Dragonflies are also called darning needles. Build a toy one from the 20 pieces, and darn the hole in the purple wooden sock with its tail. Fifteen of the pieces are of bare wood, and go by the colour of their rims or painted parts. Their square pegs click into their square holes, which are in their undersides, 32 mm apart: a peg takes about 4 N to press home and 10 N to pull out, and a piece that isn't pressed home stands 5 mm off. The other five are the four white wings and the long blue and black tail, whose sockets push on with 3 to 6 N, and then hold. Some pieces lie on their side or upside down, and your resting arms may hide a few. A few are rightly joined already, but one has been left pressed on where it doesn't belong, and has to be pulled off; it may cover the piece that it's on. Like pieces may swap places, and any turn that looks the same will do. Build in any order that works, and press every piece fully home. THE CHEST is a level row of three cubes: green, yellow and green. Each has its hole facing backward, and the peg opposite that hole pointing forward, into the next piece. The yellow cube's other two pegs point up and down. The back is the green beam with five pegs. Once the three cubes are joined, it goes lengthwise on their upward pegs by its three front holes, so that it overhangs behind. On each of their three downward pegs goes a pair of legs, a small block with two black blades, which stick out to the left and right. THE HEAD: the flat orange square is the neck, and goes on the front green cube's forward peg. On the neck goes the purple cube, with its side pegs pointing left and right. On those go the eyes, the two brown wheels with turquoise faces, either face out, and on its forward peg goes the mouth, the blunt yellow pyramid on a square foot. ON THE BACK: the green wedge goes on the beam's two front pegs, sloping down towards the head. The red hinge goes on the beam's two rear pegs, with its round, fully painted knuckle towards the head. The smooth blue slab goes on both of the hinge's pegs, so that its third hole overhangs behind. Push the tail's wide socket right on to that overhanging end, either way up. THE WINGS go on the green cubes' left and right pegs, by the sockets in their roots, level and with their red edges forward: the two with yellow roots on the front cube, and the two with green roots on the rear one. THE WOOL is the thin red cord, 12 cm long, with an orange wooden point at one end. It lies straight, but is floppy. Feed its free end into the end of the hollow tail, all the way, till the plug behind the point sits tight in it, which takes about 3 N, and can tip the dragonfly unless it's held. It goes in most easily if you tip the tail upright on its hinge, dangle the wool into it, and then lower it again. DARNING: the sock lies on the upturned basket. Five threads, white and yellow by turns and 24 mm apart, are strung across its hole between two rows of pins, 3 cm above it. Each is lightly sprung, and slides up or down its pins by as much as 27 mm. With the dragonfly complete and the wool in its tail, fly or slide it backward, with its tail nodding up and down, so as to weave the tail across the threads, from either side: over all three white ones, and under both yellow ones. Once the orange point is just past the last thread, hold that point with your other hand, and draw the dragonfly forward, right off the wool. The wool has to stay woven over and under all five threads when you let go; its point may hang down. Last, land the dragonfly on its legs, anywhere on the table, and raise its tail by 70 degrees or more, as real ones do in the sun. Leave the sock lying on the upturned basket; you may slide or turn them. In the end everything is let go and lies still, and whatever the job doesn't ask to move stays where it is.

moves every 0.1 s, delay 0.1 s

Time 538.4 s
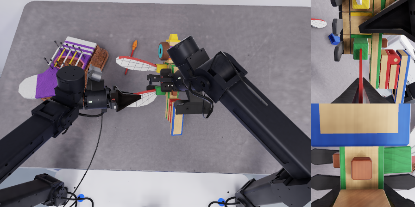C567 R512650331471587540404476483031 L491651319596526514529426439003

R470487492499493514490 L505505493498503500498
R467485491499492516490 L505505493498503500498
R465484490499491517490 L505505493498503500498
R463483490499491517490 L506505492498503501498
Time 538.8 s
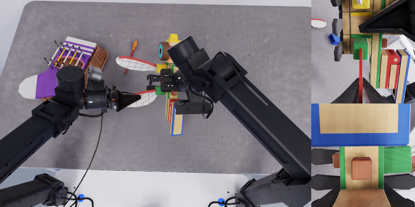C567 R512650331471587540404476483031 L491651319596525514529426439003

R461482489499490519490 L506505492497504501498
R459480489499490520490 L506506492497504501498
R457480488499490520490 L506506491497504500498
R455478488499489522490 L507506491497504500498
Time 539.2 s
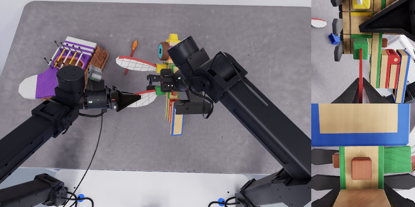C567 R512650331471587540404475483031 L491651319596526514529426439003

R453477487499488523490 L507506491497504501498
R500500500500500500490 L500500500500500500498
hold
R497499499
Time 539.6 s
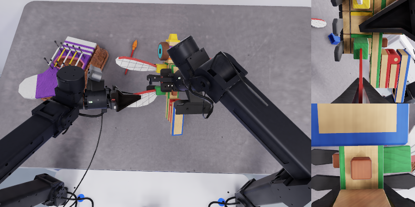C567 R512650331471587540404476483031 L491651319596526514529426439003

R498499499 L501501499
R497499499 L501501498
R497499499 L501501498499501500523
R497499499 L501501499499501500523
L501499499500501500516
R504504499 L501495500
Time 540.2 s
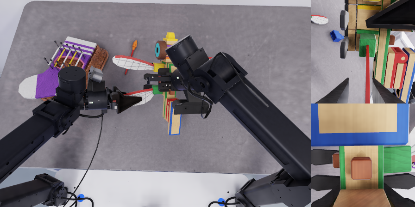C567 R510648331468586541405473482031 L491653319595528513530425441024

R504504499 L501494500
R504504499 L501494500503501498500
R504504499 L501494500503501498500
R504504499 L491491498503501498500
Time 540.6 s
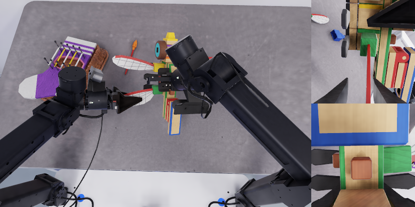C567 R510648331467586540406473482031 L490653319595528514530425441024

R504504499 L482489496
R505503501 L471486493502501498500
R508503503501502496490 L466484490502502498500
R508503503501502496490 L463484489502503498500
